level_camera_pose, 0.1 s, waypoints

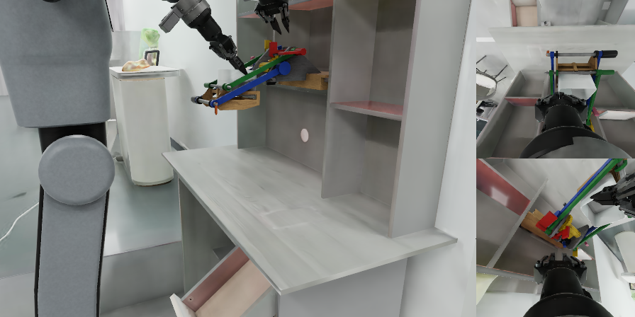R 131 -60 1085, 42 60 68, -90 17 41, 21. L 17 52 992, 62 75 24, -39 2 92, 3. Camera 410, 0 28 96, 100 0 0
R533485521542560568410517541021 L504513498562575524461502592003

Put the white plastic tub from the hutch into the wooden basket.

L504515498562575523461504592000
